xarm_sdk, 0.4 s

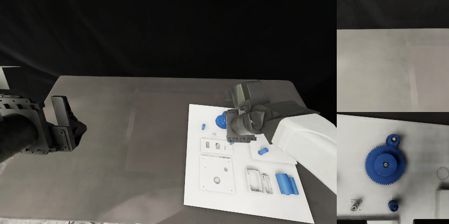R 389 -214 60, 36 -14 -92, -7 -99 13, 10. L 344 243 236, 78 -3 -62, -3 -100 1, 74. Camera 212 8 533, 52 1 -85, 1 -100 0
right.set_servo_cartesian([389.4, -213.5, 59.7, 172.0, -21.7, -1.0])
right.set_gripper_position(111)
left.set_servo_cartesian([344.1, 242.6, 235.8, 179.4, -51.5, -1.2])
left.set_gripper_position(850)

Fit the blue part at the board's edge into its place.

right.set_servo_cartesian([380.2, -180.2, 65.2, 171.8, -22.5, -2.3])
right.set_gripper_position(0)
left.set_servo_cartesian([344.0, 242.6, 235.7, 179.5, -51.4, -1.2])
